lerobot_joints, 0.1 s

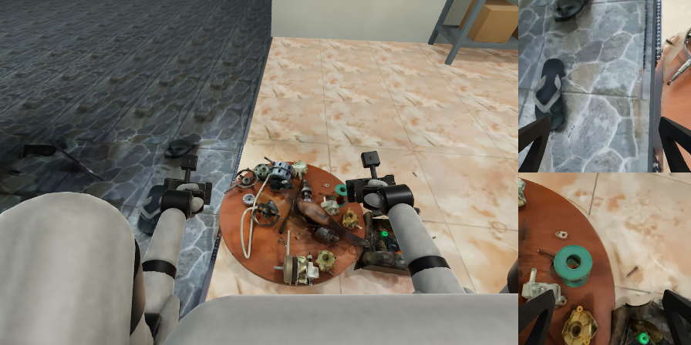R joints 6 13 0 -97 1 41 0, 590 -275 160, 73 -12 -67, 1 -98 18, 89. L joints 6 13 1 -97 1 39 1, 588 278 156, 74 13 -66, 1 -98 -19, 90. Torso joints 120. Base. Camera 65 58 781, 69 0 -73, 0 -100 -1
{"right_j1.pos": 5.5, "right_j2.pos": 13.3, "right_j3.pos": 0.4, "right_j4.pos": -97.2, "right_j5.pos": 0.6, "right_j6.pos": 41.2, "right_j7.pos": -0.2, "right_grip.pos": 99, "left_j1.pos": 6.3, "left_j2.pos": 13.3, "left_j3.pos": 0.5, "left_j4.pos": -96.6, "left_j5.pos": 0.9, "left_j6.pos": 39.0, "left_j7.pos": 1.0, "left_grip.pos": 99, "t1.pos": 120.0, "forward.pos": 0.0, "left.pos": 0.0, "turn_left.pos": 0.0}

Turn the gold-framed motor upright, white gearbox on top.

{"right_j1.pos": 5.5, "right_j2.pos": 13.3, "right_j3.pos": 0.4, "right_j4.pos": -97.2, "right_j5.pos": 0.6, "right_j6.pos": 41.2, "right_j7.pos": -0.2, "right_grip.pos": 99, "left_j1.pos": 6.6, "left_j2.pos": 14.4, "left_j3.pos": -0.7, "left_j4.pos": -98.7, "left_j5.pos": 0.9, "left_j6.pos": 39.9, "left_j7.pos": 1.0, "left_grip.pos": 99, "t1.pos": 120.0, "forward.pos": -0.2, "left.pos": 0.0, "turn_left.pos": 0.0}
